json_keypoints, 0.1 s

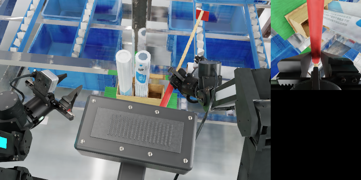R 430 -72 -45, 48 53 -70, 17 72 67, 20. L 299 216 89, 86 -44 -25, 46 89 -1, 55. Camera 6 -24 767, 41 8 -91, 19 -98 0
{"right": {"points": [372.7, -135.5, 38.3, 426.8, -86.2, -58.9, 433.9, -57.0, -31.8]}, "left": {"points": [195.4, 268.9, 118.7, 315.8, 248.9, 88.8, 281.7, 182.4, 89.4]}}

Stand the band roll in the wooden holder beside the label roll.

{"right": {"points": [372.1, -135.1, 31.3, 428.6, -77.9, -58.3, 431.9, -63.5, -44.8]}, "left": {"points": [195.4, 268.8, 118.7, 315.9, 249.0, 88.7, 281.6, 182.0, 89.4]}}
